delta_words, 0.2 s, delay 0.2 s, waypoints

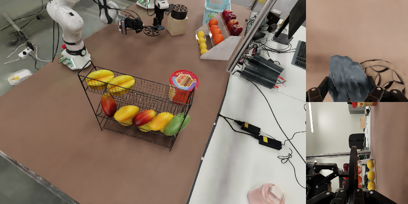R -12 729 1236, 91 0 -41, 0 100 0, 10. L 86 721 1244, 2 100 -1, -41 0 -91, 75. Camera 871, 5 81 58, 100 -6 0

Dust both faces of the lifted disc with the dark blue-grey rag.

R right 1 down 1 tipaway 0 close 10 L left 38 down 9 near 58 tipleft 1 close 40
